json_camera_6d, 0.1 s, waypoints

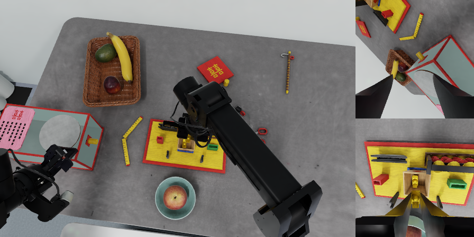R 34 56 690, -15 37 92, 98 16 9, 13. L -274 99 557, 24 -25 94, -72 60 34, 62. Camera 765, 0 -38 -92
{"right": {"position": [0.034, 0.056, 0.690], "rotation": [0.108, -0.914, 0.391, 0.983, 0.156, 0.092], "gripper": 0.013}, "left": {"position": [-0.274, 0.099, 0.557], "rotation": [0.653, 0.756, 0.037, -0.719, 0.604, 0.344], "gripper": 0.062}}

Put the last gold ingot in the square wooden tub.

{"right": {"position": [0.031, 0.056, 0.692], "rotation": [0.114, -0.920, 0.375, 0.983, 0.159, 0.090], "gripper": 0.001}, "left": {"position": [-0.274, 0.100, 0.556], "rotation": [0.653, 0.756, 0.037, -0.719, 0.604, 0.344], "gripper": 0.062}}
